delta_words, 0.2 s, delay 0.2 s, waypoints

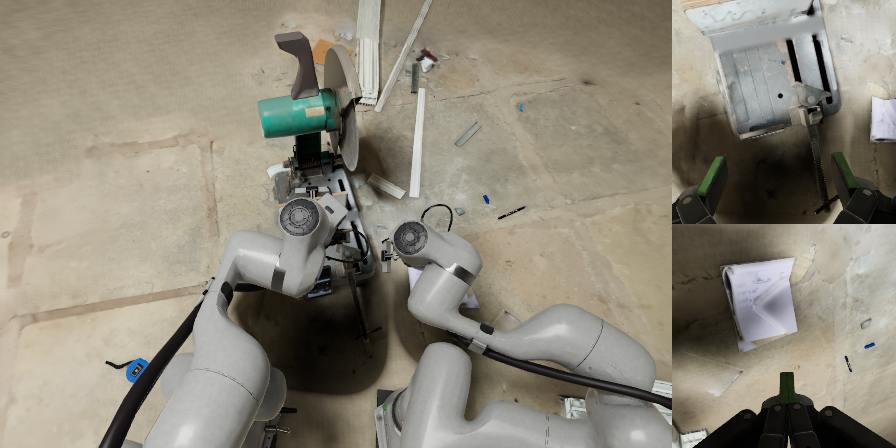R 288 991 433, 38 90 24, -2 -25 97, 0. L -21 913 450, 8 94 32, 99 -10 4, 91. Camera 1233, 2 87 48, 100 -2 0

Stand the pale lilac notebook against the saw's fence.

R right 43 down 15 away 15 tipaway 2 cw 12 tipleft 3 open 1 L right 72 down 25 away 2 tipaway 1
